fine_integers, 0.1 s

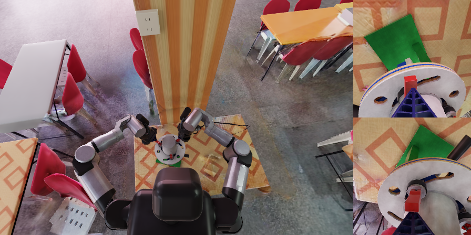R 429 -32 312, 4 22 -98, -94 -32 -11, 0. L 428 134 282, 10 -23 -97, 81 -55 22, 0. Camera 37 -32 1314, 48 2 -88, 0 -100 -2
42938,-3192,31199,-23963,16994,1361,0,42788,13399,28200,25604,13338,-189,0

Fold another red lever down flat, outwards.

43252,-4024,30748,-23914,17055,1348,0,42782,13403,28190,25613,13363,-204,0
